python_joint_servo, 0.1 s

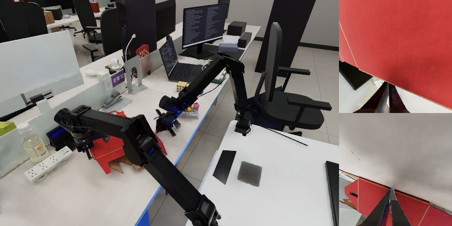R joints 39 110 64 -7 5 149, 378 -30 14, 49 30 -82, -82 46 -33, 0. L joints -2 139 132 -59 12 117, 565 253 72, 36 -21 -91, -78 46 -42, 0. Camera -26 613 688, 37 -72 -59, -89 -46 0
right.servo_j([0.682, 1.913, 1.111, -0.119, 0.094, 2.595])
right.gripper.move(0.000)
left.servo_j([-0.043, 2.423, 2.309, -1.030, 0.213, 2.034])
left.gripper.move(0.000)

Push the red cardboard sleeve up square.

right.servo_j([0.680, 1.908, 1.113, -0.122, 0.107, 2.604])
left.servo_j([-0.075, 2.376, 2.289, -1.041, 0.198, 1.997])
